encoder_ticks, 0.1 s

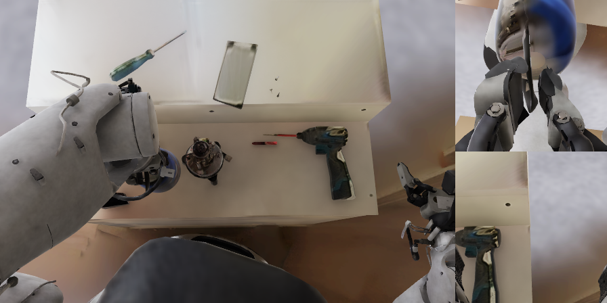R joints -87 -76 122 -127 -49 -27 61, 454 -351 266, 93 25 -28, 26 -97 -1, 120. L joints 81 92 -104 -126 -117 31 -48, 270 175 326, -1 5 -100, 45 -89 -5, 10. Camera 194 -4 984, 22 7 -97, 29 -96 0
1062,1178,3436,604,1493,1740,2740,120,2974,3096,859,617,712,2400,1506,10

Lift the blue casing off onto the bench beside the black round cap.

1062,1178,3436,604,1493,1740,2740,120,3029,3111,854,582,681,2365,1579,0
